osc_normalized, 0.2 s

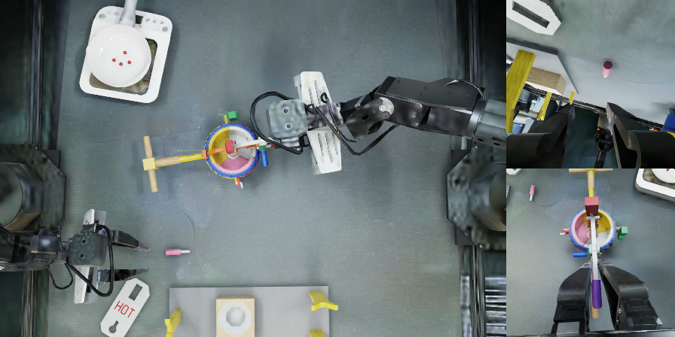R 97 -37 142, -11 63 -77, 98 18 0, 5. L -113 202 70, -15 -83 -54, 96 1 -27, 31. Camera 0 7 849, 7 0 -100, 0 -100 0

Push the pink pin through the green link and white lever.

[0.000, 0.000, 0.000, 0.000, 0.000, 0.000, 1.00, -0.022, -0.022, -0.110, 0.021, -0.251, 0.045, -0.04]
